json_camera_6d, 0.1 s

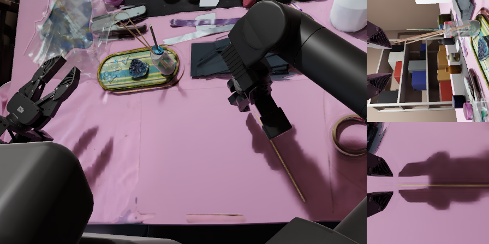R 162 -44 865, 24 20 95, -87 47 12, 26. L -260 -126 807, 61 -78 13, -78 -56 29, 43. Camera 894, -26 -21 -94
{"right": {"position": [0.162, -0.044, 0.865], "rotation": [0.424, 0.861, -0.281, -0.875, 0.470, 0.120], "gripper": 0.026}, "left": {"position": [-0.260, -0.126, 0.807], "rotation": [0.160, 0.277, 0.947, -0.776, -0.558, 0.294], "gripper": 0.043}}

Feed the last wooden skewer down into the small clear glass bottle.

{"right": {"position": [0.164, -0.044, 0.868], "rotation": [0.416, 0.857, -0.302, -0.874, 0.469, 0.127], "gripper": 0.027}, "left": {"position": [-0.260, -0.126, 0.807], "rotation": [0.161, 0.278, 0.947, -0.776, -0.557, 0.296], "gripper": 0.043}}
